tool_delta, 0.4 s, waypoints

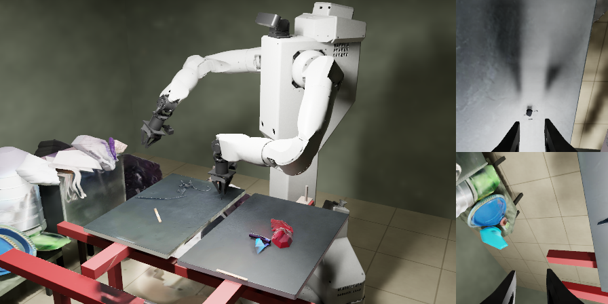R -366 668 1932, -48 87 3, 59 35 -73, 25. L -24 838 1800, 2 100 0, 88 -1 -47, 20. Camera 875, 0 34 94, 100 0 0

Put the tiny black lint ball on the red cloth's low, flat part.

R500500500500500500501 L497495530500499515501
